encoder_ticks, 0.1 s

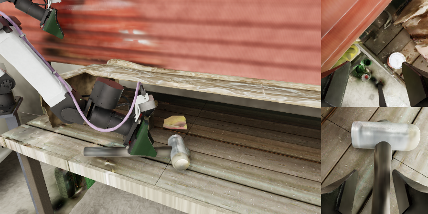R joints -9 114 55 33 2 1, 503 -337 44, 88 -18 -43, -20 -98 0, 59. L joints 17 58 75 -50 14 10, 276 295 309, 84 0 -54, 0 -100 -1, 87. Camera 337 -847 408, 32 85 -41, 94 -35 0
1943,3343,2676,2424,2069,2057,59,2242,2707,2898,1474,2210,2157,87

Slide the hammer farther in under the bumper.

1942,3343,2677,2392,2068,2058,60,2242,2707,2898,1474,2210,2157,87
